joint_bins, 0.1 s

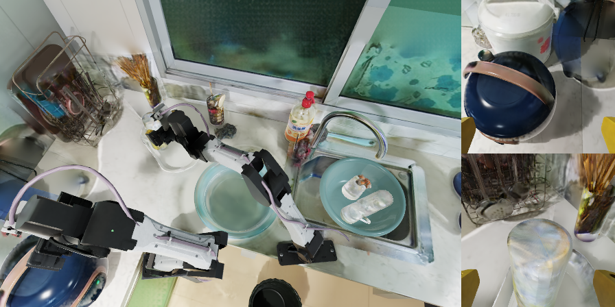R joints 47 132 107 6 0 -1, 462 259 189, 65 69 -32, 73 -69 0, 83. L joints 77 53 94 -79 0 0, 41 420 395, 17 79 -60, 98 -21 0, 94. Camera -120 31 972, 49 -3 -87, -8 -100 -1

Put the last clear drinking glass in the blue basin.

128 136 142 120 128 128 228 128 128 128 128 128 128 255
